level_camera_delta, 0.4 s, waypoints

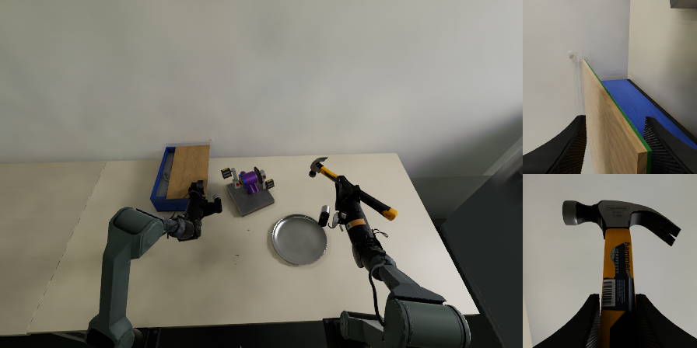R 234 613 479, -11 -1 99, 0 -100 -1, 25. L -236 801 604, -2 24 97, -1 97 -24, 41. Camera 895, 0 77 64, 100 0 0

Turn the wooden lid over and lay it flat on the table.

R500500500500500500475 L499503499499500499459
